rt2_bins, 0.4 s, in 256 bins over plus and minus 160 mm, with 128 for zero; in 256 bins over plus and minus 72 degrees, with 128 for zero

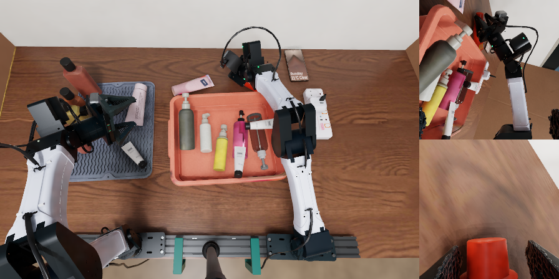R 656 -85 32, 63 25 -73, 72 -54 43, 50. L 344 239 238, 59 -74 -32, 31 -15 94, 93. Camera 53 30 802, 36 -1 -93, 1 -100 2

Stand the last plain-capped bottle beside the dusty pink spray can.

0 128 128 128 128 128 127 120 154 79 145 98 160 107 1
